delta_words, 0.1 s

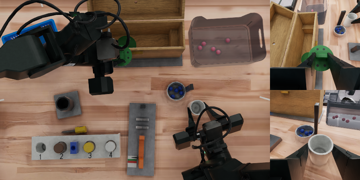R 172 821 33, -27 44 86, 95 -1 30, 42. L -40 714 162, 67 73 13, 9 10 -99, 22. Camera 858, 0 99 11, 100 0 0

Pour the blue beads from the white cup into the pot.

R right 0 tipaway 0 open 25 L right 0 tipaway 0 close 22
